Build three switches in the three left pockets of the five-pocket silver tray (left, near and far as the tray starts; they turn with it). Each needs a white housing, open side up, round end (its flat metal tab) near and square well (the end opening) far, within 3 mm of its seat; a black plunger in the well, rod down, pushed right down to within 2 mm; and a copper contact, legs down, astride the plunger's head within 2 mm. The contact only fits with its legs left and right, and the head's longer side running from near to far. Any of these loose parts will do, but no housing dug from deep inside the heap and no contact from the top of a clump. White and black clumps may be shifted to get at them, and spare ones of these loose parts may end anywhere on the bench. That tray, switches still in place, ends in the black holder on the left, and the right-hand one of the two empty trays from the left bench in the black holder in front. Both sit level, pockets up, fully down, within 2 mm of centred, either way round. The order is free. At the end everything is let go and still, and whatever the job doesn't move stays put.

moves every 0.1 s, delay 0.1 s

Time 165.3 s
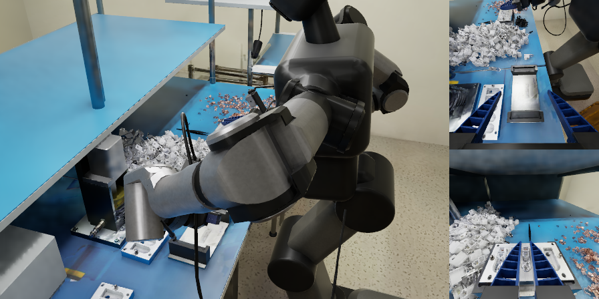C532 R502666564409521536537500593017e630625542 L487661437527567569593500463102e513574362

R513498502485494500506
R520500505479492497500
R524500506474491495500
R526500506473491491500
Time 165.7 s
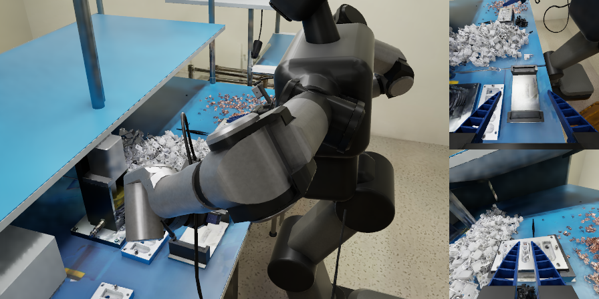C532 R508665564407530520528526592022e634613551 L487661437527567569593500463102e513574362

R527501508473492488500
R524503506473493484500
R524507509474496480500
R522510507476497477500
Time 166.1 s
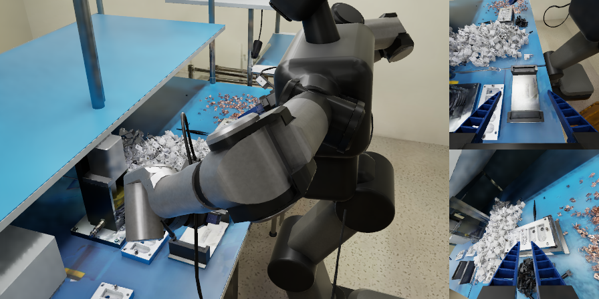C532 R518666566415552490530562572022e630587570 L487661437527567569593500463102e513574362

R521513509477499475500
R519515509479500473500
R518515510481501472500
R517516509484503470500
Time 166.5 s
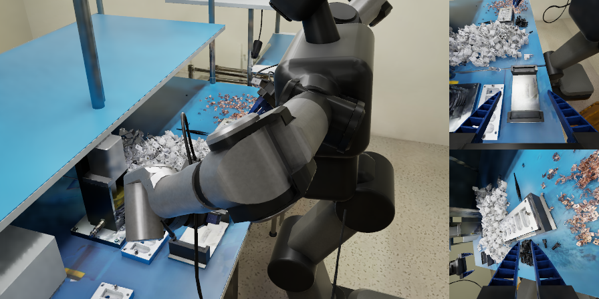C532 R526671568440573469556567549022e612569585 L487661437527567569593500463102e513574362

R516516510486504469500
R515515509489505469500
R512515512492507468500
R507513510494508470500
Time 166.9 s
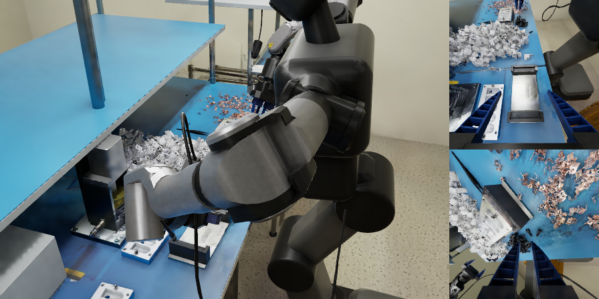C532 R531676571470586459583545532022e593564592 L487661437527567569593500463102e513574362

R504512510497508473500
R502510509499506478500
R501509509501506482500
R501507507501505486500
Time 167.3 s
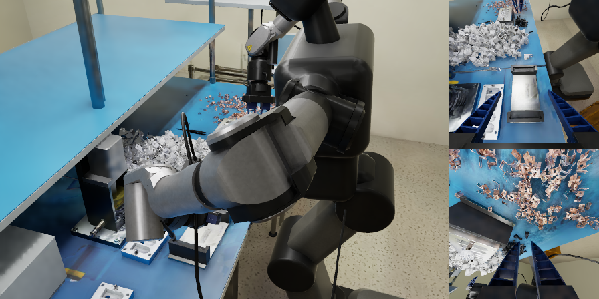C532 R533681574501590456598509519023e575567595 L487661437527567569593500463102e513574362

R501505505501503490500
R501503503501502495500
R501501502
R501501502
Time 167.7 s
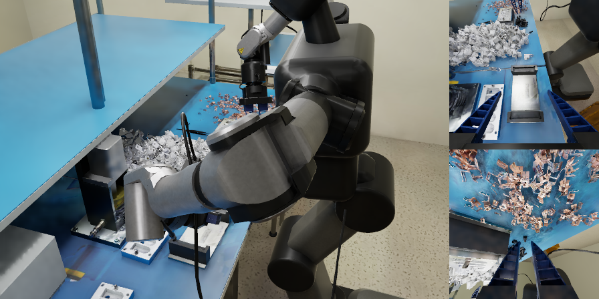C532 R533682575507590456599500516022e569569595 L487661437527567569593500463102e513574362

R501501502
R501501502
R501501502
R501501502
R501501502
R500503502
R500504502
R499508502
R500500500500500500500
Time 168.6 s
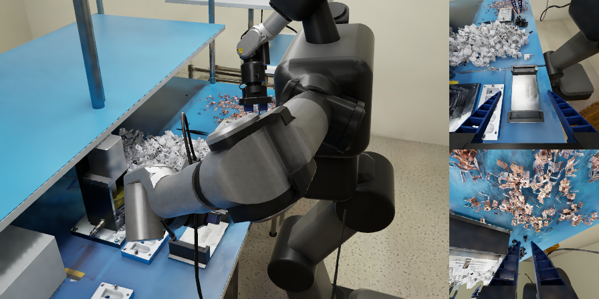C532 R533682575507589456599500516022e569569595 L487661437527567569593500463102e513574362

R500500500
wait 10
R500499500
R500496500
R500493500
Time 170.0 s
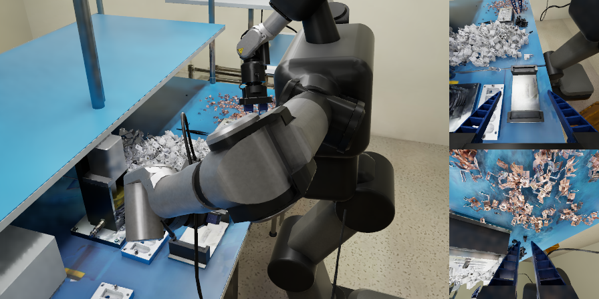C532 R533681575507590456599500516022e569568595 L487661437527567569593500463102e513574362

R500488500
R500485500
R499491499497500507500
R500498498496499514500
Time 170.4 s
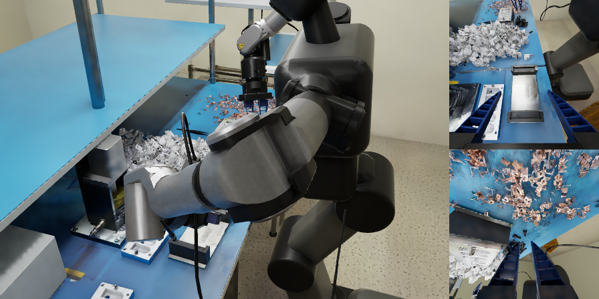C532 R533677574506589455599502517022e573567595 L487661437527567569593500463102e513574362

R503503497497500519500
R502503495498500523500
R502503496501501524500
R503504497504501524500
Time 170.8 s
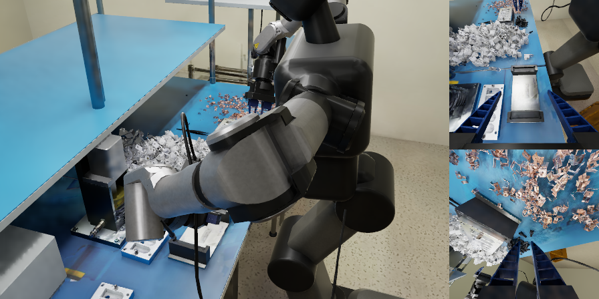C532 R532678573479586453592533519022e584566594 L487661437527567569593500463102e513574362

R503503496508501521500
R503504497510502517500
R501502495512500514500
R501501497515499511500
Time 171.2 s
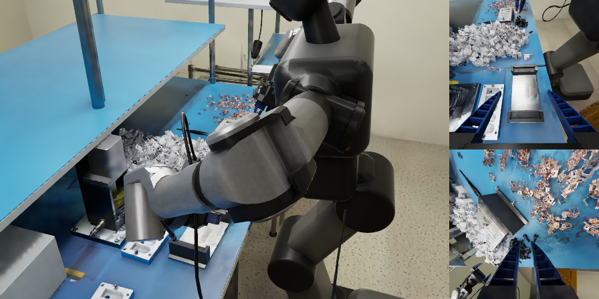C532 R531679572453581464578557526022e595564592 L487661437527567569593500463102e513574362

R498499495516497507500
R497499496518496504500
R496499496519491499500
R497500496518488493500
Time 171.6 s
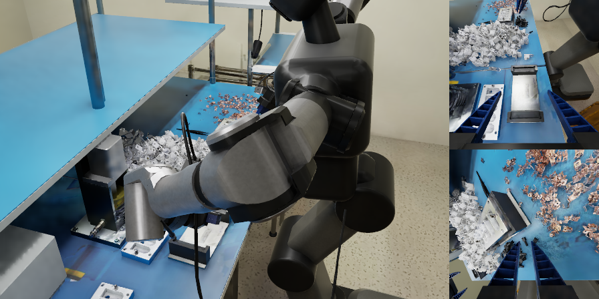C532 R530680572447583483571554545022e601562590 L487661437527567569593500463102e513574362

R499504495519482486500e469492507
R502507493520478479500e471504509
R503508489519474474500e469516513
R504508482517470469500e462527515
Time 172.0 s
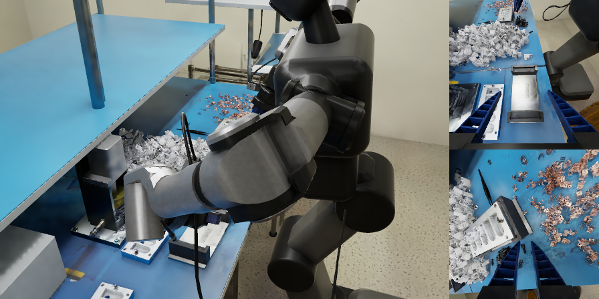C532 R527680576456590496568536563023e593561591 L487661437527567569593500463102e513574362

R504505476512471470500e459531515
R498501475507475476500e458529511
R487497487504485490500
R489499497504493496500
